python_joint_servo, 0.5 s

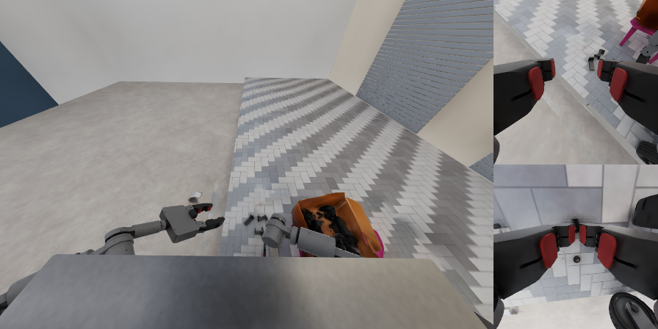R joints 122 -103 18 54 32 -79 -24, 337 -129 24, -10 1 -99, -99 5 10, 21. L joints -73 -53 133 -120 -7 34 -10, 526 184 224, 50 -56 -66, -74 -67 1, 106. Torso joints 85. Base. Camera 135 -3 1022, 72 0 -70, 1 -100 1
right.servo_j([2.124, -1.793, 0.309, 0.934, 0.567, -1.385, -0.423])
right.gripper.move(0.021)
left.servo_j([-1.279, -0.933, 2.330, -2.096, -0.129, 0.588, -0.171])
left.gripper.move(0.106)
torso.move(0.085)
base.move(0.000, 0.000, 0.000)

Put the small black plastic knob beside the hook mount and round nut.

right.servo_j([2.159, -1.760, 0.351, 1.135, 0.582, -1.562, -0.371])
right.gripper.move(0.036)
